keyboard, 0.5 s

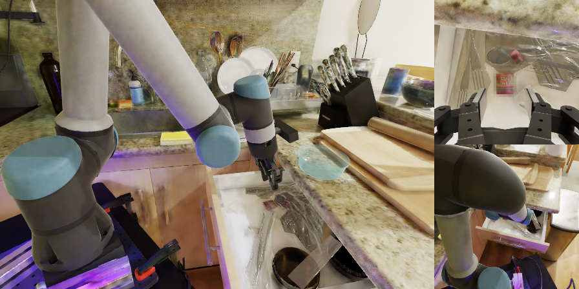R 154 380 509, 27 96 7, 29 -1 -96, 42. Camera 513, 0 46 89, 100 0 0

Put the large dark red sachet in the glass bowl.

> d3 f16 w1 x1
